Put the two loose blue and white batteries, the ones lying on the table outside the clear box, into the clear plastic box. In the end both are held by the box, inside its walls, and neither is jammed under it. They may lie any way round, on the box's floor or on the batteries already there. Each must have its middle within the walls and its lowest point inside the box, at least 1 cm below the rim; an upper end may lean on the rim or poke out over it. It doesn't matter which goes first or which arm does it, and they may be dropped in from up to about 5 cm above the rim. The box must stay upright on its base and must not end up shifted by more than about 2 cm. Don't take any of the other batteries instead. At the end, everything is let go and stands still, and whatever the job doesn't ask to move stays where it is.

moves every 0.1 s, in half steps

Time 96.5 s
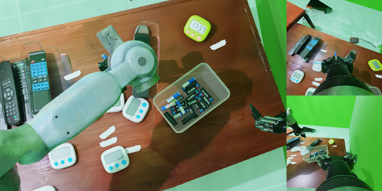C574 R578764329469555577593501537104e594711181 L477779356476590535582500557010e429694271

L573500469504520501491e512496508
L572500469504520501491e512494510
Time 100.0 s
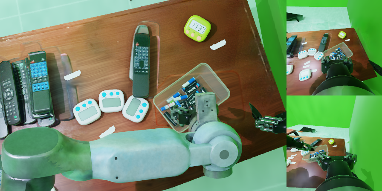C574 R578764329469555577593501537104e594711181 L530774324494587549599501510073e447695275

L512424443
L510454465
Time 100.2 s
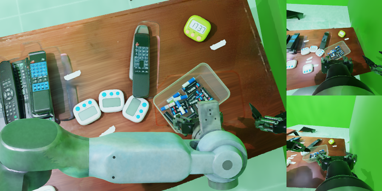C574 R578764329469555577593501537104e594711181 L532766317496588548599499511075e446689279

L501474502506506502500
hold
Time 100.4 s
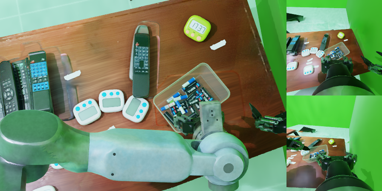C574 R578764329469555577593501537104e594711181 L532764317496587549600499510075e447686282

hold
hold
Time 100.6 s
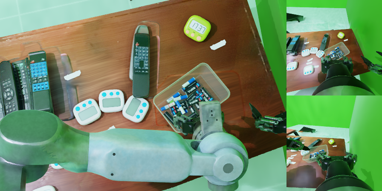C574 R578764329469555577593501537104e594711181 L532764317496587549600499510075e446686282

hold
hold
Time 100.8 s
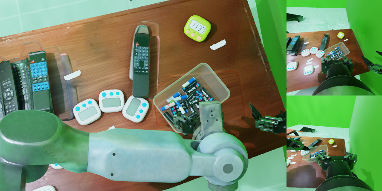C574 R578764329469555577593501537104e594711181 L532764317496587549600499510075e446686282

hold
hold
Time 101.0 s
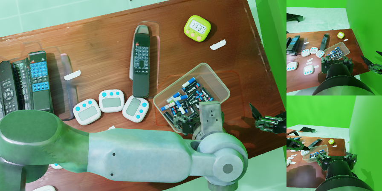C574 R578764329469555577593501537104e594711181 L532764317496587549600499509075e446686282

hold
hold
